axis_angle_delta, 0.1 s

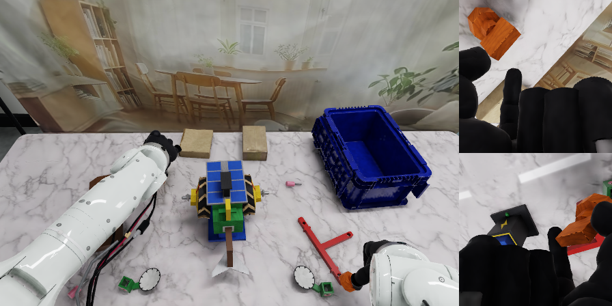R 295 -296 106, -8 33 -94, -57 76 32, 37, tips -22 -131 200, -8 -173 193, -30 -137 94, -13 -136 82, 2 -128 80. L 629 188 75, 4 20 -98, 100 3 5, 27, tips -33 149 185, -22 174 181, -29 139 86, -18 136 76, 1 130 70. Camera 86 -10 715, 68 0 -73, -1 -100 0

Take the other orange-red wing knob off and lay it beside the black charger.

right position: -2.3 -1.2 -0.7; rotation: -0.83 -0.30 0.47 8.4; gripper: 2.7; thumb: -0.1 -0.1 0.0; index: 0.0 0.0 0.0
left gripper: 3.1; thumb: 0.1 0.1 0.0; index: 0.0 -0.1 0.0
